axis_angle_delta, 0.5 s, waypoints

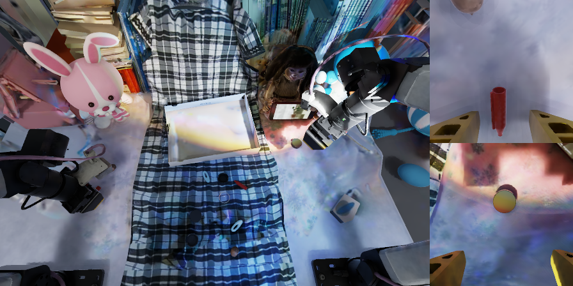R 333 -304 96, 13 10 -99, 63 -77 0, 68. L 210 317 7, 9 -10 -99, -62 -78 2, 39. Camera 58 -2 574, 47 -4 -88, -4 -100 2

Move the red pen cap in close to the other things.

right position: 1.3 1.6 -3.4; rotation: 0.03 0.11 0.99 8.8; gripper: 5.9
left position: 0.7 0.0 0.1; rotation: -0.05 -1.00 0.00 1.4; gripper: 2.8
